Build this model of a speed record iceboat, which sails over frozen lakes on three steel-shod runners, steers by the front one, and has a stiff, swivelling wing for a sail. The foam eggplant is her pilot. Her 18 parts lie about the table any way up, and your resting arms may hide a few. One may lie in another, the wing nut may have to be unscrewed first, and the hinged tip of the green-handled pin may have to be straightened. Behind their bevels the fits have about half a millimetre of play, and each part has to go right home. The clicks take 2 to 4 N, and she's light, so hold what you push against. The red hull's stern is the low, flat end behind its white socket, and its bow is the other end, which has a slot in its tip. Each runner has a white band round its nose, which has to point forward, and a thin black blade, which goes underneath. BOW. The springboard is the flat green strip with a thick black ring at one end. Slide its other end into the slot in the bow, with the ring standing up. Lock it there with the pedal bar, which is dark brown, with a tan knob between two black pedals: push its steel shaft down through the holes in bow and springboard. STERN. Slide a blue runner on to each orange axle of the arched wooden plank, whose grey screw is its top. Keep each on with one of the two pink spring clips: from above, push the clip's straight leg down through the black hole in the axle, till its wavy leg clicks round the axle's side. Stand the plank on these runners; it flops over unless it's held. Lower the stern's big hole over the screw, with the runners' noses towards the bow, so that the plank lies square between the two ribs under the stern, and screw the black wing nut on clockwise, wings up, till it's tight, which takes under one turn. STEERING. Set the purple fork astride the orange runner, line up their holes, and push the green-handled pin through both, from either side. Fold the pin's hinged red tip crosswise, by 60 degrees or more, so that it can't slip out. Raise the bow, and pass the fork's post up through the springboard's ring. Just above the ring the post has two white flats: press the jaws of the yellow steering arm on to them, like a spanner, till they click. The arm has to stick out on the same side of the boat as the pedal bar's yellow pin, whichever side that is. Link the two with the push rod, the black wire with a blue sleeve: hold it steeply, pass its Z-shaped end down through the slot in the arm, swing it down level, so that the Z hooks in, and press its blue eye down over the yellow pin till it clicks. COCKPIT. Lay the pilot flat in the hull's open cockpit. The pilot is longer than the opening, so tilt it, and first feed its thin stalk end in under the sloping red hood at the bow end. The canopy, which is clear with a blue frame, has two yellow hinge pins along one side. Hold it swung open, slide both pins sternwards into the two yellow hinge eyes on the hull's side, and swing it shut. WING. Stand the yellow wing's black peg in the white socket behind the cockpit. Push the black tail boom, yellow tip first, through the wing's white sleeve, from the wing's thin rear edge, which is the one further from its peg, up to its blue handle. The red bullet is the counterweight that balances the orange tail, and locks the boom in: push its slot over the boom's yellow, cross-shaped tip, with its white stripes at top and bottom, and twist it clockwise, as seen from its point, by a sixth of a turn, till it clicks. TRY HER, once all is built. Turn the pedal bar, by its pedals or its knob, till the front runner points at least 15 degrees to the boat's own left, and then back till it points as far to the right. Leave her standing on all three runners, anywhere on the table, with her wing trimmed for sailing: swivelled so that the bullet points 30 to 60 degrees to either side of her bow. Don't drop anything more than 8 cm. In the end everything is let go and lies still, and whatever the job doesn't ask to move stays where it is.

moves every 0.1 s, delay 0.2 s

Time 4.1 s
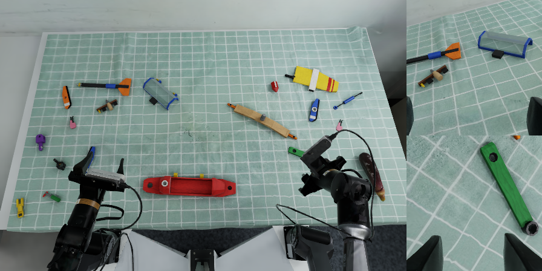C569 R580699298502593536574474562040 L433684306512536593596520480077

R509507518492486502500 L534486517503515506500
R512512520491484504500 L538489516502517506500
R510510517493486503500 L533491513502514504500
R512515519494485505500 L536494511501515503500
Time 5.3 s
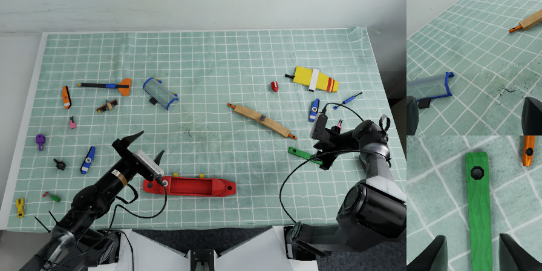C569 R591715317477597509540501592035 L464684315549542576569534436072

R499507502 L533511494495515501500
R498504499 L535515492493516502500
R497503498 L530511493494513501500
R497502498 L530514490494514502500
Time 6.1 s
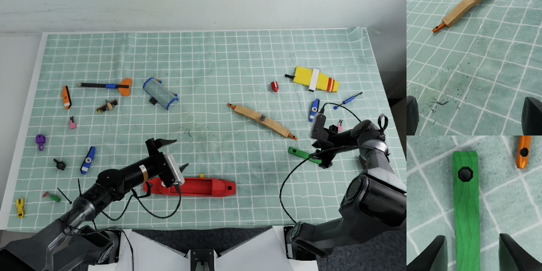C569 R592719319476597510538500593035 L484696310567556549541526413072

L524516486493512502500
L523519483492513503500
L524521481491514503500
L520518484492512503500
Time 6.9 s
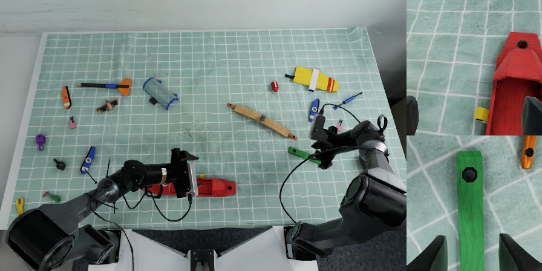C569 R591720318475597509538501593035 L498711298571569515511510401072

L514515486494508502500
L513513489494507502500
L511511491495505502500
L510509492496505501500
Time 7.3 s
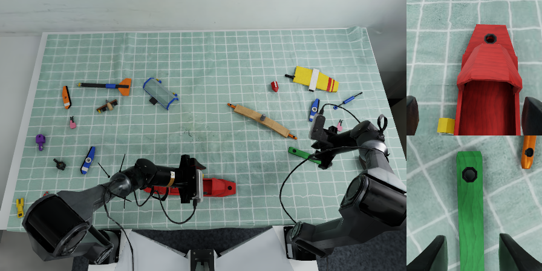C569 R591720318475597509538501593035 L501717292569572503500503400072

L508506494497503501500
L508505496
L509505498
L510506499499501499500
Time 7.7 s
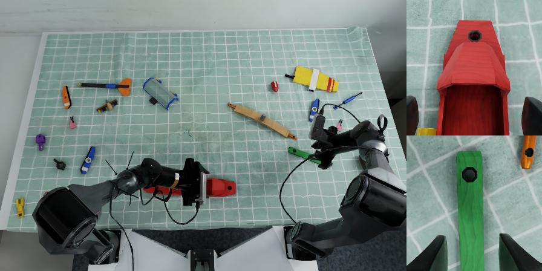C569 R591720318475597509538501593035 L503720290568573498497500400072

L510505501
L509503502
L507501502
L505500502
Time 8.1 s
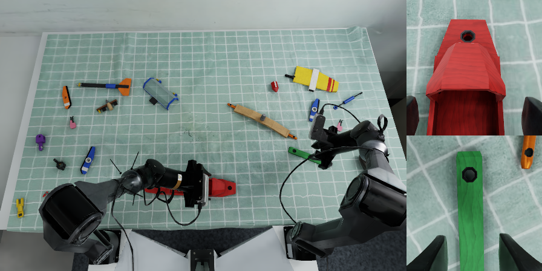C569 R591720319476597509538501593035 L504722289568574496495498400072

L505499502
L504499502
L504500502
L503500502
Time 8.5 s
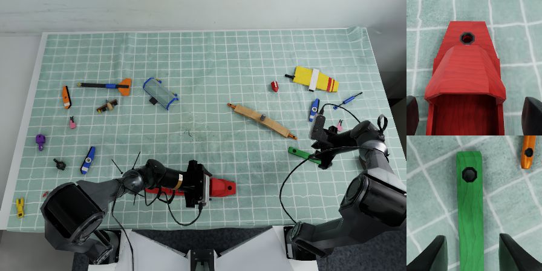C569 R591720319476597509538501593035 L505722289568573496495499400072

L502500502
hold
hold
hold
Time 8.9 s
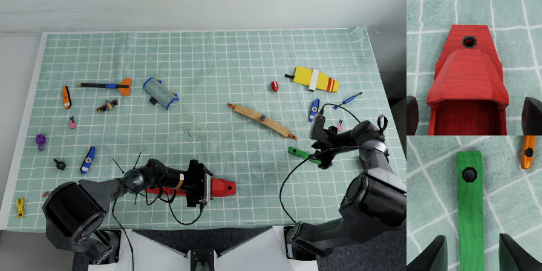C569 R591720319476597509538501593035 L506722289568573496496499400072

hold
R498504500 L505504500
R497508501 L509509500501500501500
R496513501 L512512501
R495516501 L512512502
R495517500 L510511502
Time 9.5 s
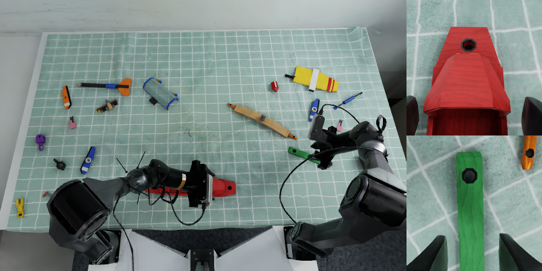C569 R591721319476597511538499593035 L508725289568573496495499400072

R497514500 L507507501
R498512500 L505505501
R497512500 L504504501
R497513500 L504504501
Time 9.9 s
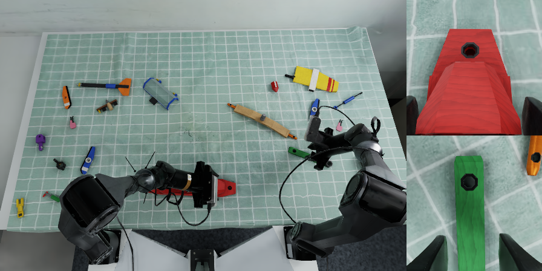C569 R590724319476597511538499593035 L511728289568574496495499400072

R497512499 L503503500
R497511499 L502502500
R497510499
R498508499
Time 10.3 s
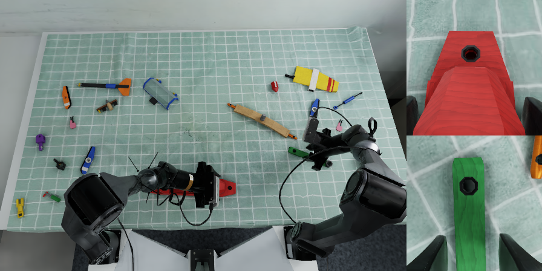C569 R589727319476597511538499593035 L512729289568574496496499400072

R499506499
R499505499
R499505499
R499505499
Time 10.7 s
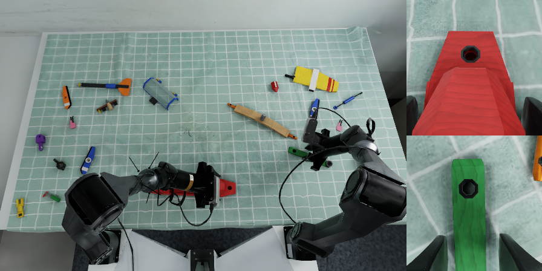C569 R589728320476597511538499593035 L512729289568574496496499400072

R499503499
hold
hold
R500501500500500501474 L500500500500500500474
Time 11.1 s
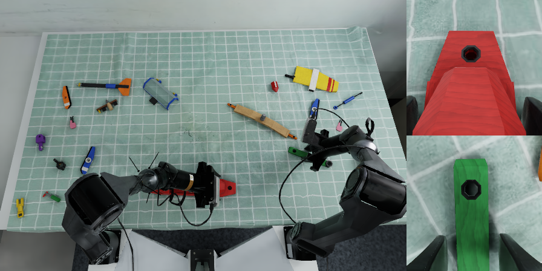C569 R589729319476597510538500593035 L512729290568574497496499400072

R500500500500500501474 L500500500500500500474
R500500500500500501488 L500500500500500500487
R500500501500500500488 L500500500500500500488
R500500501500500500488 L500500500500500500488
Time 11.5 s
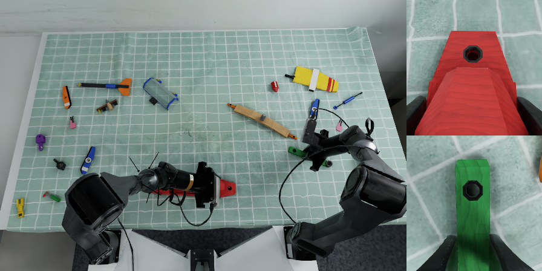C569 R588729319475596510538500593021 L512729290568574497496499400058

L500500500500500500488
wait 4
R500496500 L500496500
R500493500 L500492500
R500489500 L500489500
R500486500 L499486500
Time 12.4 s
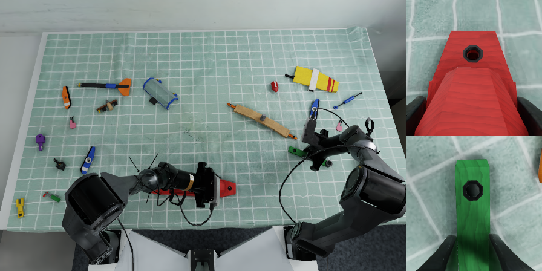C569 R589729319475596510538500593021 L512729289567574496496499400058

R500488499 L500487501
R501490498 L501490501
R501493498 L501492501
R501493498 L501493502
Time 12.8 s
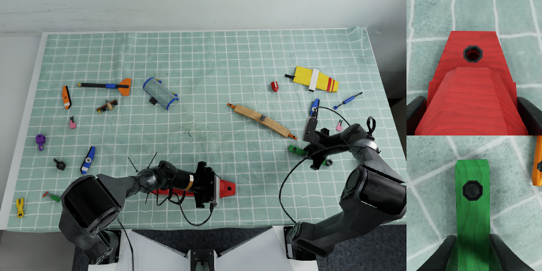C569 R588727320474596510538501592021 L512727289566575496495498400058

R501493498 L501493502
R501494498 L501493502
R501495499 L501494501
R501497499 L501496501
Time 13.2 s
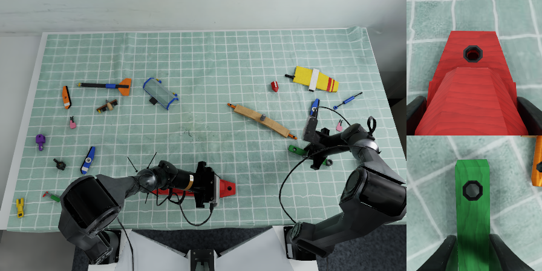C569 R588726320475596510538501592021 L512727289567574496495499400058

L500498501
hold
hold
hold
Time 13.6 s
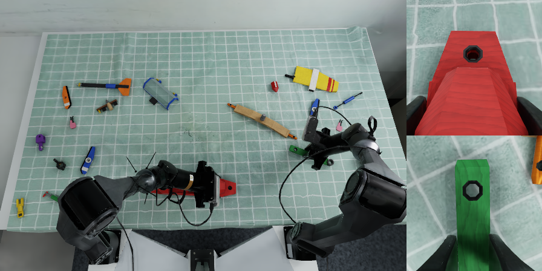C569 R588725319475596510537500593021 L512725289567574496495499400058

R491495507499502499490 L499494509504497499490
R481490513498504499490 L498489519508495498490
R470488518498505498490 L495485527511492498490
R464489519498506498490 L491484531512490499490
R462490519498507498490 L489484532512489499490
R473494513499505498490 L491491522508492500490
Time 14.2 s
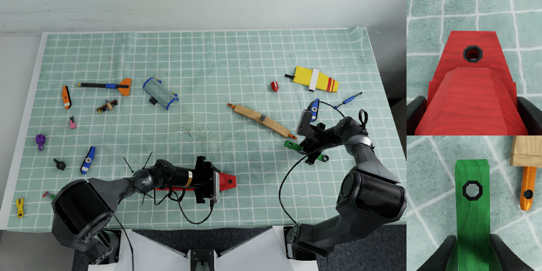C569 R580722324478597509542501591021 L512720297569572509502510401058

R473495511499505498490 L488493521507492501490
R468496511500505498490 L484492523508491502490
R462496514500506499490 L480489527510489502490
R472497511501505499490 L484493520507492502490
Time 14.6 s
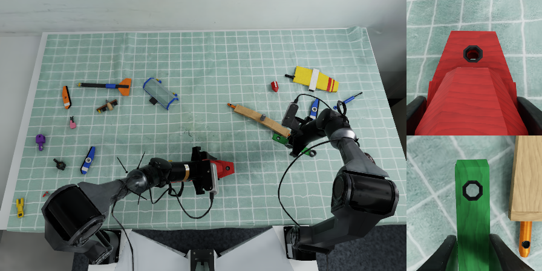C569 R570720328481598508547502588021 L509716305568570523512521403058

R471498510501505499490 L481494519506491503490
R467500510501506499490 L477494520506490504490
R460500511502506499490 L473492524508488505490
R470502510502505500490 L478495518506491505490
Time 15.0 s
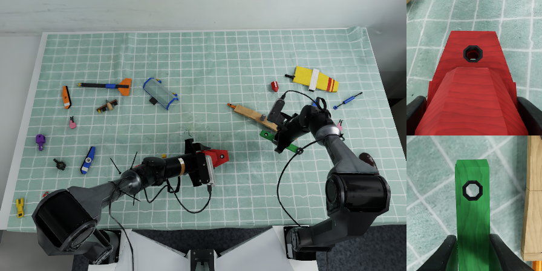C569 R559718330482598508551502586021 L504711313564568536521530407058

R470504508502505500490 L475496515504491506490
R466504507502505501490 L470496515504490507490
R459504507502506501490 L465495517505488508490
R469504506502505501490 L473499512503491506490
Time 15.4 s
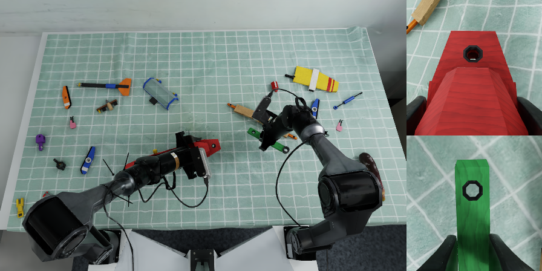C569 R548718332483598510556501583021 L496708320556568548530538412058

R469506504502505501490 L470501508501491507490
R465507503502504501490 L464502505500490509490
R458507502503505502490 L458501505499488510490
R468506503503504502490 L467502504498491508490
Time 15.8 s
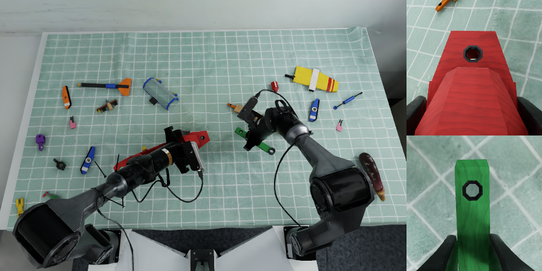C569 R536719331483598511560501580021 L487705324545569557537543418058

R471509502503504502490 L466505496494492509490
R470513500502504502490 L462508488491493510490
R468515500502504502490 L460509484489493510490
R476517501502502502490 L465511474486496508490
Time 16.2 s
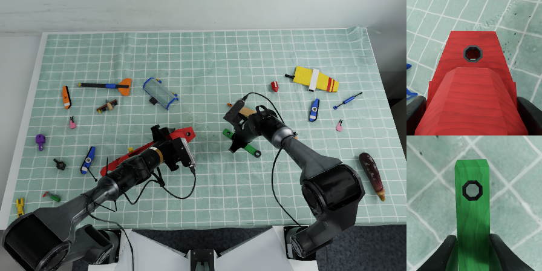C569 R527720330483598513563501578021 L477704325533573559542545421058

R486518503502501502490 L470513465483500507490
R494517504 L478513465484502505490
R497515502 L488511460483505501490
R498514500 L496509456482508498490
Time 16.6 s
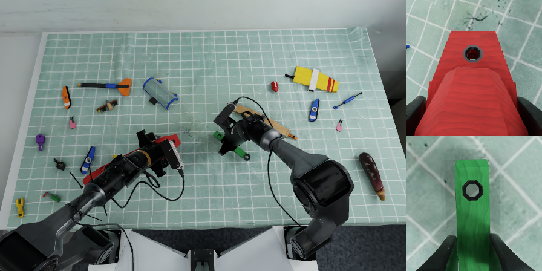C569 R520725330482597515564500577021 L465706316524584548542535416058

R499512499 L499507462485508497490
R499510499 L507504461486510494490
R499508499 L512501459487512491490
R498508499 L510501467490510493490
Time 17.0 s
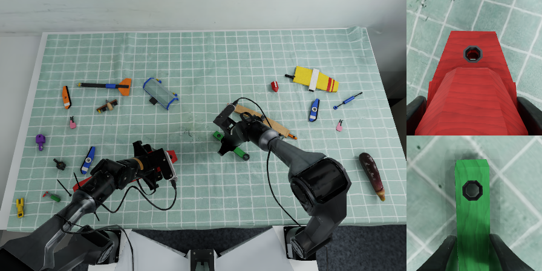C569 R520727330482597515565500576021 L465706304531590532537520409058

R498507499 L514497467491512490490
R498507499 L516495468492512489490
R499506499 L514495473493511490490
R499503499 L514495476494510490490
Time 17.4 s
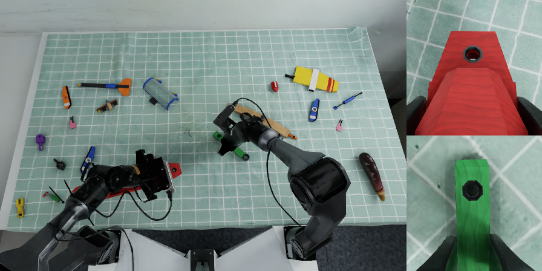C569 R520728330482597516565500576022 L469704294544588520527508404058

L513495479496509490490
L513495481497508491490
L511496483497507492490
L508497486497506494490
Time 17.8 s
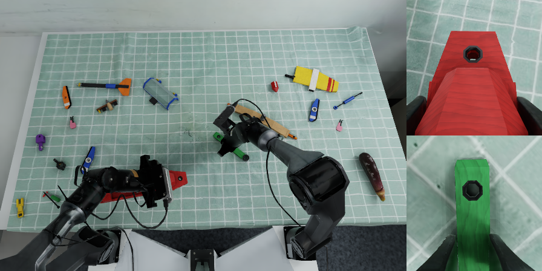C569 R520729330481597515565500576022 L474701289555582513518504402058

L507498488497505495490
L506499489498504495490
L506499489498504495490
L506499489498504495490
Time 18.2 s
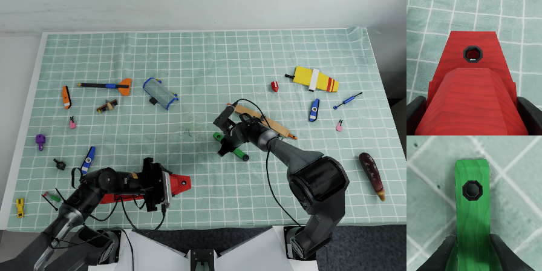C569 R520729330481597515565500576022 L476699286561579510513502401058

L507498489498504495490
L505500491498503496490
L503501493497502498490
L501503494497501499490
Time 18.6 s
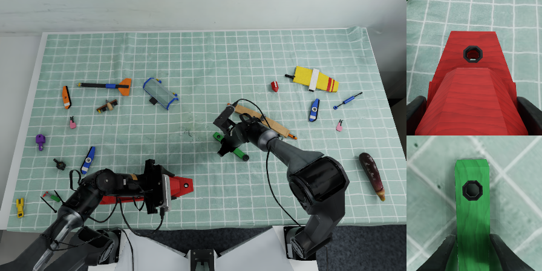C569 R520729330481597515565500576022 L478697285565576508510502401058

L501503495
L500503496
L500503496
L500503496
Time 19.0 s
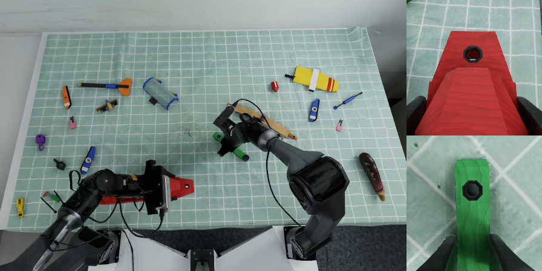C569 R520729330481597515565500576022 L478697284565576508510502400058

L501502497
L501502499
L500501499
R500500500500500500517
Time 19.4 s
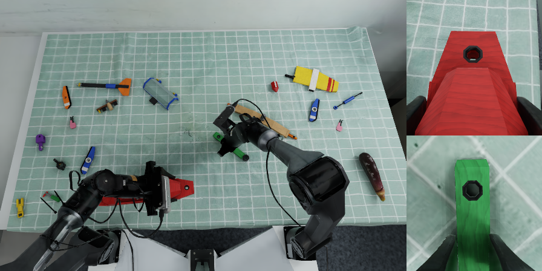C569 R520729330481597515565500576022 L478698283565575507510500400058

R500500500500500500517
R500500500500500500511
hold
hold
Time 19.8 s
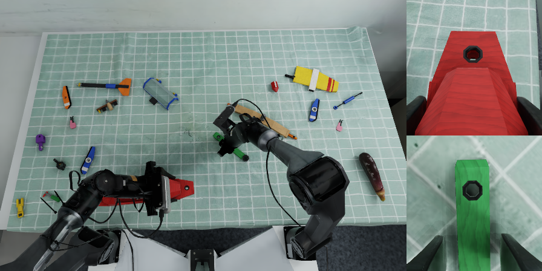C569 R520729330481597515565500576037 L478698283565575506510500400058

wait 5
R501495499
R503490498
R505475494501500501500
R508462490501499503500
R509460486505498509500
R511465484507498514500
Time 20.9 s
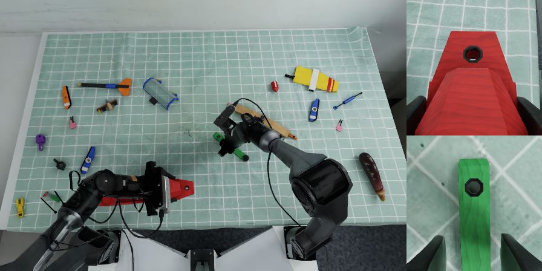C569 R520723329480597517564500577037 L478698283565575506510500400058

R510484490510500514500
R507497500512502512500
R505504507512503509500
R504501508509502505500
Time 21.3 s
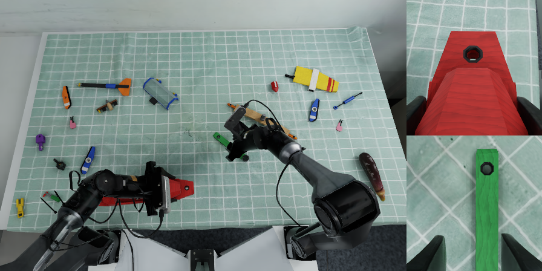C569 R523717324466591523563504578037 L478698283565575506510500400058

R502500508506502503500
R501500507504502501500
R500502507503501501500
R500505506
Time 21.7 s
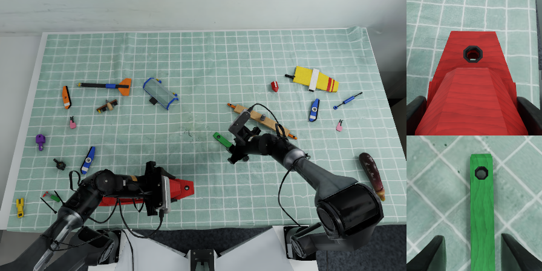C569 R523718325462588530564501577037 L478698283565575506510500400058

R500507505
R501506503
R501503502
R502501502
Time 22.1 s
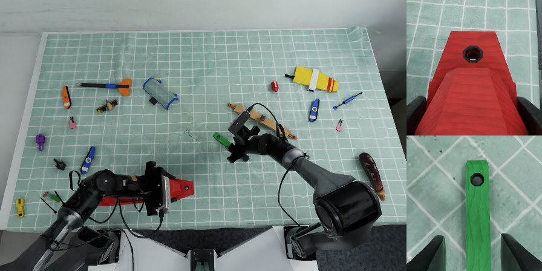C569 R523719326461587532564500577037 L478698283565575506510500400058

R502501502
R502501502
R502501501
R502501502
R501500502
R501500501
hold
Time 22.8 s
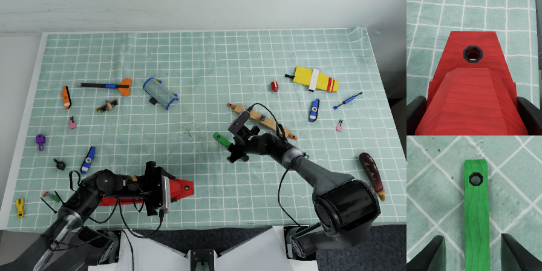C569 R523720327462587532564500577037 L478698283565575506510500400058

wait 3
R498503502
R496507504
R495511506501501500500
R493512507
R492510507
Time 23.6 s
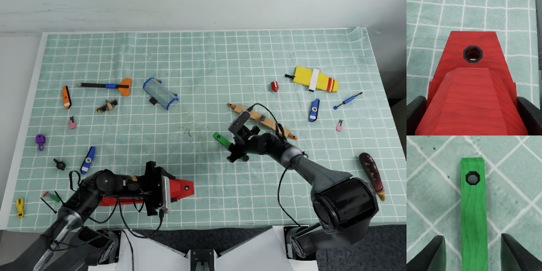C569 R523722328462587532565500576037 L478698283565575506510500400058

R493507504
R493505504
R492504504
R492504505
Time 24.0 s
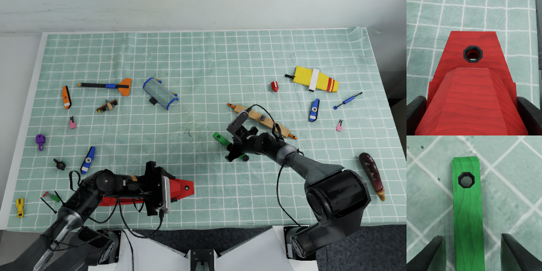C569 R523726329463587532566500575037 L478698283565575506510500400058

R492503504
R493502504
R493502504
R493501503
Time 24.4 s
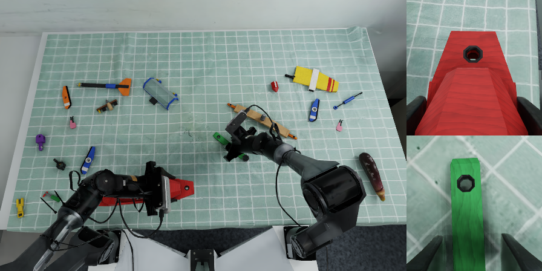C569 R522728330463587532566500575037 L478698283565575506510500400058

R494499503
R495498502
R495497502
R495497502
